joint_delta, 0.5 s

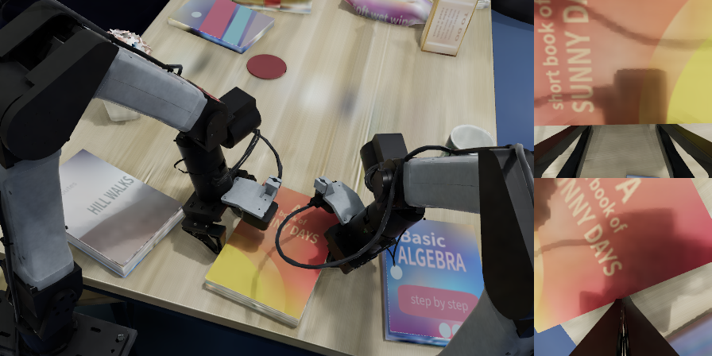R joints 23 91 44 -32 -18 -27, 235 -97 16, 4 35 -94, 78 -59 -19, 0. L joints -26 99 53 -39 17 72, 242 76 15, -6 -30 -95, -99 16 1, 80. Camera -230 -61 696, 66 12 -75, 26 -96 8

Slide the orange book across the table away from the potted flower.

R495551574437432488500 L433389402570505241499
